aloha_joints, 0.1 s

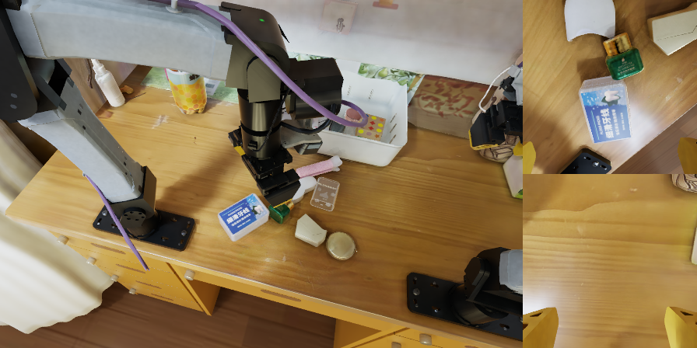R joints -3 76 66 -68 -2 -8, 256 -320 151, 21 2 -98, 8 -100 0, 64. L joints -68 82 68 -74 1 -19, 90 85 136, 0 -4 -100, -75 -67 3, 89. Camera -198 20 560, 56 13 -82, 25 -97 1
[-1.181, 1.430, 1.185, -1.292, 0.013, -0.339, 0.96, -0.057, 1.325, 1.146, -1.184, -0.033, -0.139, 0.69]

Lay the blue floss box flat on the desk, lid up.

[-1.238, 1.330, 1.078, -1.319, 0.000, -0.518, 0.97, -0.057, 1.325, 1.146, -1.184, -0.033, -0.139, 0.70]
